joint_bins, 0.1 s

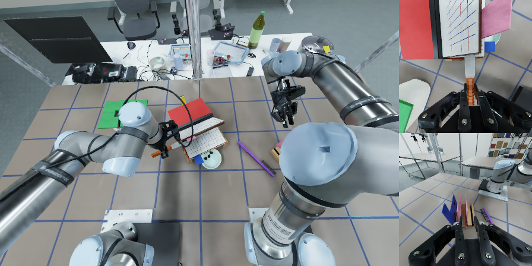R joints 81 -59 74 -58 -118 158, 490 -440 208, -71 -36 -60, -45 89 0, 32. L joints -103 -85 -118 -67 89 54, 384 151 197, 0 0 -100, -91 -41 0, 21. Camera 181 -34 810, 42 3 -91, -2 -100 -5

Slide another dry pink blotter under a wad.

128 128 129 129 127 129 94 128 128 128 128 128 128 0
